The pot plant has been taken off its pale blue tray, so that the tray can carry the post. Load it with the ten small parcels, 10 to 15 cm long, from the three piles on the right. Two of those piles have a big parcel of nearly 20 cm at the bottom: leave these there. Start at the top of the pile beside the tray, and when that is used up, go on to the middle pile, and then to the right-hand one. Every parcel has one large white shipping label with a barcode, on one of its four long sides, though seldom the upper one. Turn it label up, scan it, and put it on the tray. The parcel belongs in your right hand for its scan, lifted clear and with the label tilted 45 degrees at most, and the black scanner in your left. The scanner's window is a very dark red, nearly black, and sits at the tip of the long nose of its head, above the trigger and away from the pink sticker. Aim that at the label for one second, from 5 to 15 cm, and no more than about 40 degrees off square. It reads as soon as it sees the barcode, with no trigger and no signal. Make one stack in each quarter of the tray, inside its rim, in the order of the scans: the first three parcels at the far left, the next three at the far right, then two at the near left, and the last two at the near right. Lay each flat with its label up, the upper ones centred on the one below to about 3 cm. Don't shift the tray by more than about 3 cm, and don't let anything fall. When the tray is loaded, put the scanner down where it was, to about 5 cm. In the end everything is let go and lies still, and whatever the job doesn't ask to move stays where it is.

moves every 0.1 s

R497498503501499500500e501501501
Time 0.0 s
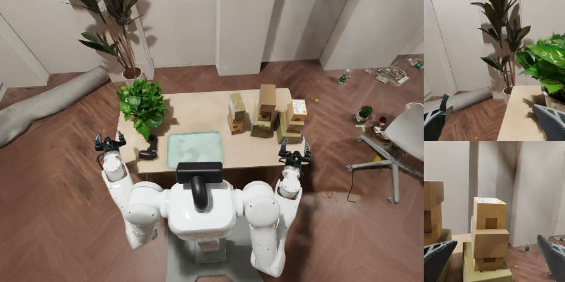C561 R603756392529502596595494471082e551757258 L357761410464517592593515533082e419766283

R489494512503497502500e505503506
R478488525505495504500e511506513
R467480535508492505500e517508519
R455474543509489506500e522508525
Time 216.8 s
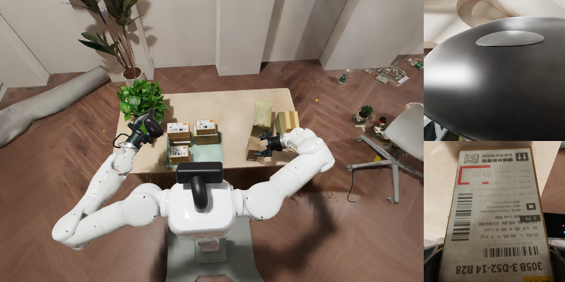C561 R554790401418557511487500401074e594698343 L423730411545493589554582479050e374719278

hold
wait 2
R500497499
R499494499
R496488500496505501490
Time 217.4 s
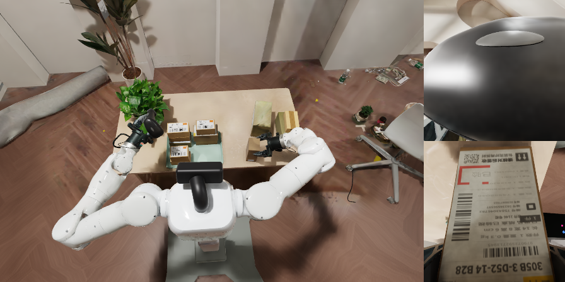C561 R553790400419557510487499401074e594697342 L423730411545493589554582479050e374719278

R493481503492509502490
R486477504486515504490
R480477504481519505490
R477479503478522505490
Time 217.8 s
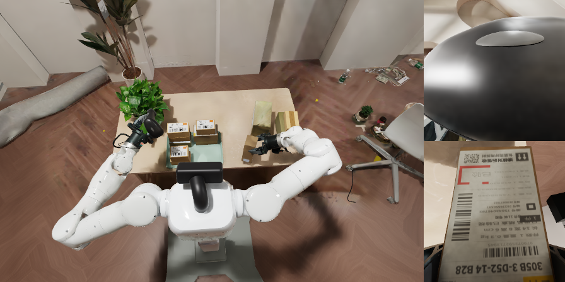C561 R547783401420558515463473411074e597691337 L423730411545493589554582479050e374719278

R476480503477524505490
R476482502477524505490
R476483502476523504490
R477485502476523504490
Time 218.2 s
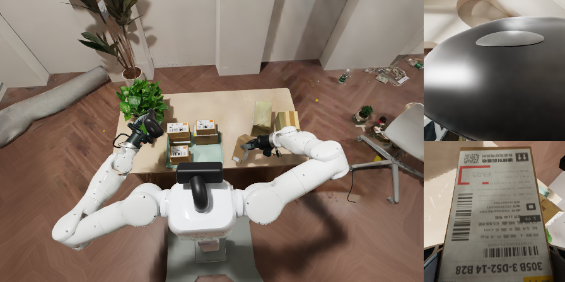C561 R538779401425562522438443446074e600686332 L423730411545493589554582479050e374719278

R476486501476524504490
R477488500476524504490 L503499499498501503490
R477488499476524504490 L505498499496503506490
R477489500477524504490e502496495 L512494500492505513490
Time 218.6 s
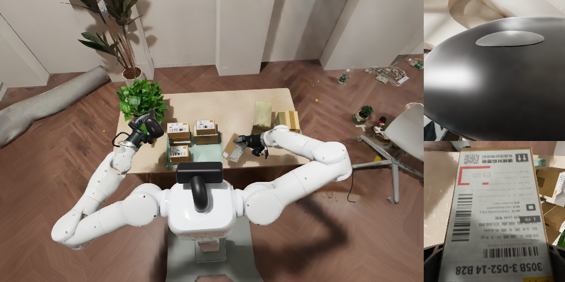C561 R530777401431568525429430497074e600683330 L424731411548502588547584472050e373718279

R476489499478524504490e499495499 L516492501489507520490
R476490499479526505490 L528487504490508526490
R477491499479526504490 L534488509490507530490
R478491498479526503490 L545489515494506530490
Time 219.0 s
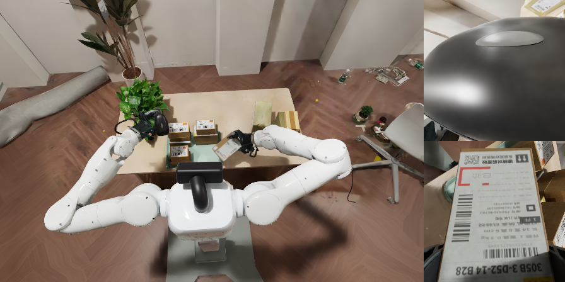C561 R522775400438574527442434548074e598679331 L435729414548536580511588454050e370707291

R478491498480526503490 L550491520499505529490
R478491498481527502490 L555498520503503522490
R478491497480527501490 L557499521507501515490
R477490496480527501490 L555504514509499502490
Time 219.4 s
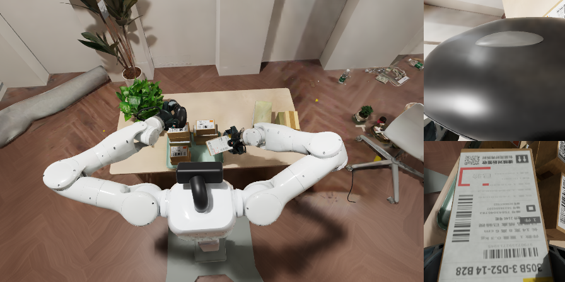C561 R514772399448581527473454585074e594675336 L456727424538542583487591460050e372688318

R478491497480528501490e488497515 L550504509511498491490
R478491495480527501490e487499517 L539506499511498481490
R477490495479527501490 L532504492511498474490
R480489498481524500490 L520505488508498472490
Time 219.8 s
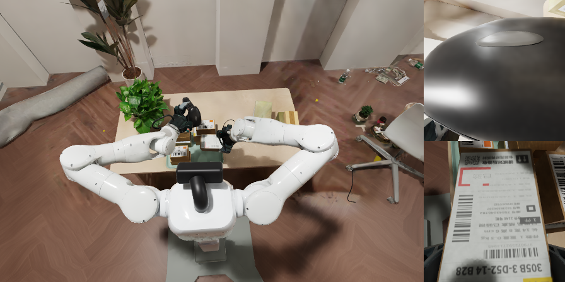C561 R506769396458589519512484598074e588674342 L471727424543514589517596477050e377690332

R482489500483521500490 L516504487506500473490e508516517
R487492501489515501490 L508503491504500481490e509505515
R491494502494509501490 L505505493502500490490
R497497501497504500490 L501503497501499495490
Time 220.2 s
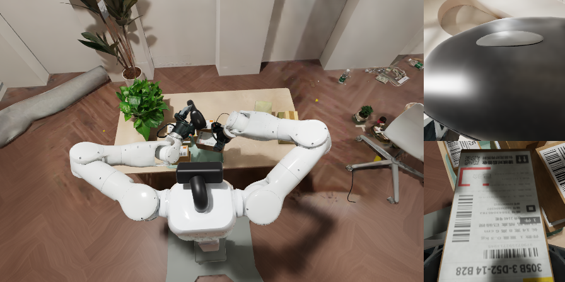C561 R502767395461591513530500595074e584673346 L474727421544498590539590483050e380694337

R499497503 L501502499
R500498503
R500498503
R500498502
R500498502
R500499502
R500499502
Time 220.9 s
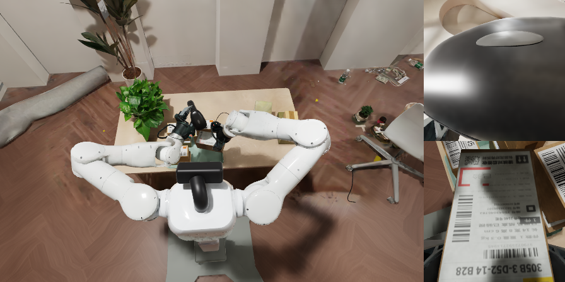C561 R502767395461591513531500595074e584673347 L474727420543497590541590483050e380695337

hold
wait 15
R499505500500498501490 L491500498
R498511500500497502490 L483500497
R497527499500493503490 L463499492
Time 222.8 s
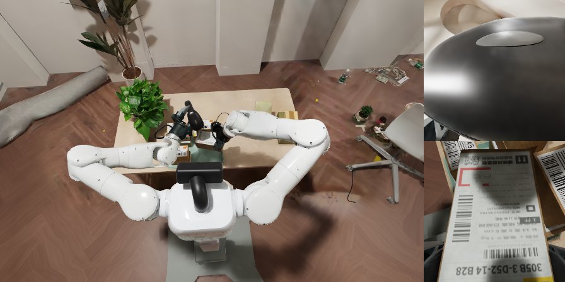C561 R500769397458590513527498596074e583675348 L469727419544497590541590483050e377696330

R495538499500489504490 L448498488e473496439
R495551498499486505490 L433498487e473511415
R494558499500484507490 L429499484
R496559497499486506490 L429497486
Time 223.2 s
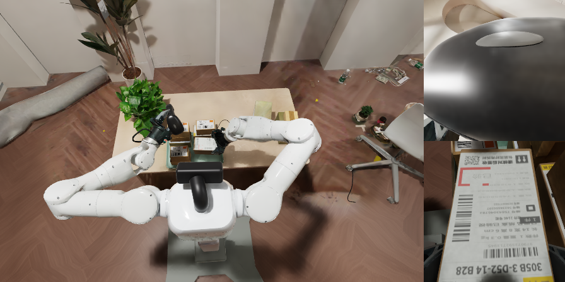C561 R497784399449586507508496600074e580682354 L448726414545497589540590482050e368701302

R496557496499488505490 L435496488
R497548496500491503490e490535513 L453495493
R499541494499494502490e492531509 L468497496e509517471
R498528495498497502490 L487499497e505511486
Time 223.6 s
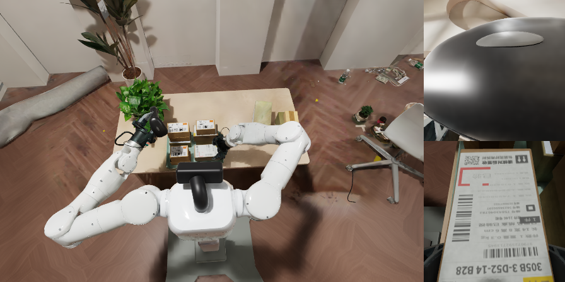C561 R496804399443582501494495600074e575695359 L428725410544497590541590483050e371712279

R500521496 L495499500
R500513496
R500508496
R500504497
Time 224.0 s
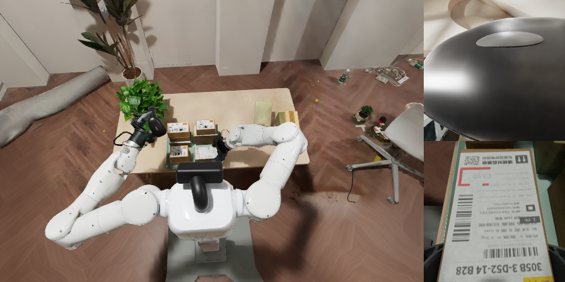C561 R496808398443582500494496600074e574698360 L427725410543497590541590484050e372712278

R500503498
R500502498
R500502498
R501502498
R500502498
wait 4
R501500500500500500514
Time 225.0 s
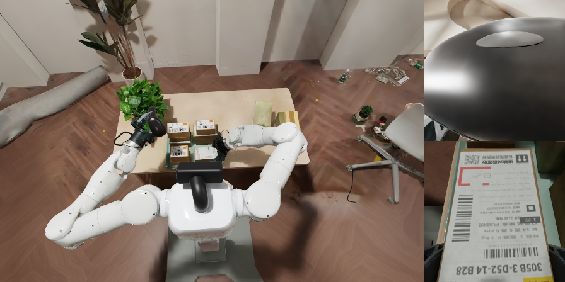C561 R496808398443582499494496600074e573699361 L427725410543497590541590483050e372713278

R501500500500500500509
R500500500500500500507
hold
hold
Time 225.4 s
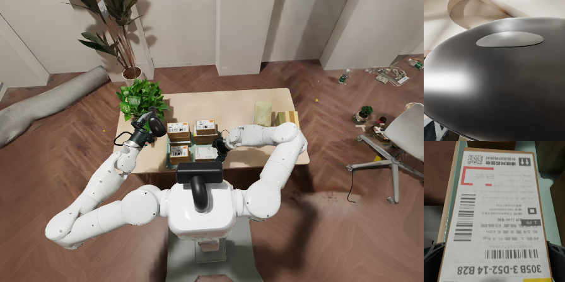C561 R496808398443582499494497600081e573699361 L427725410543497590541590483050e372713278

hold
R502497500
R503495500
R507489501
R511485501
